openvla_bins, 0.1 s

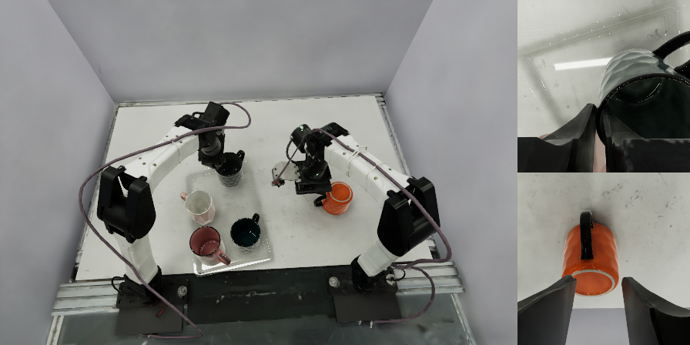R 183 36 882, -2 47 88, -13 -88 47, 42. L -140 -29 941, 1 15 99, 100 4 -2, 6. Camera 919, -1 -51 -86

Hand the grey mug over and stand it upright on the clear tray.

128 127 128 129 128 128 128 128 128 128 128 128 128 0
